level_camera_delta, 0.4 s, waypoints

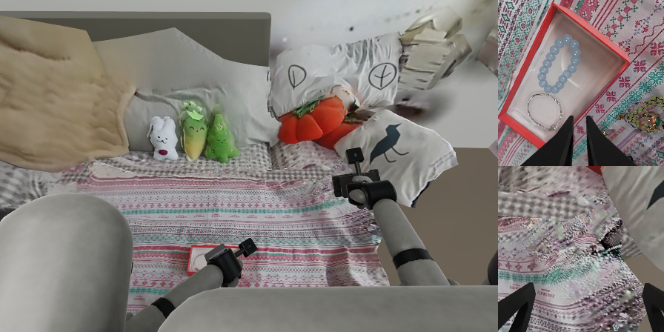R 335 621 528, 13 66 74, 98 -22 2, 89. L -85 784 311, -8 95 31, 54 30 -79, 11. Base. Camera 901, 0 72 69, 100 0 0

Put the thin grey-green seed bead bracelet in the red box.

R500500500 L487507469491454491499 B500500500
